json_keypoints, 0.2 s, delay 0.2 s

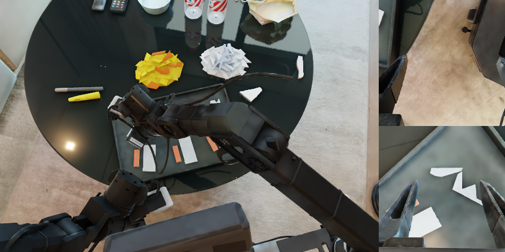R 411 77 59, 36 41 -84, 76 -65 0, 67. L 174 91 102, 7 -34 -94, -98 -20 0, 99. Camera 103 6 819, 34 -9 -94, -25 -97 0
{"right": {"points": [367.6, 27.7, 159.6, 377.9, 105.1, 58.7, 443.3, 48.4, 59.0]}, "left": {"points": [166.0, 131.9, 214.6, 116.0, 79.0, 102.2, 232.6, 102.6, 102.2]}}

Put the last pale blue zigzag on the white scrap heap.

{"right": {"points": [379.5, 43.2, 123.3, 388.1, 120.4, 22.0, 454.6, 64.1, 22.3]}, "left": {"points": [166.1, 131.8, 214.6, 115.8, 78.9, 102.2, 232.9, 102.5, 102.2]}}
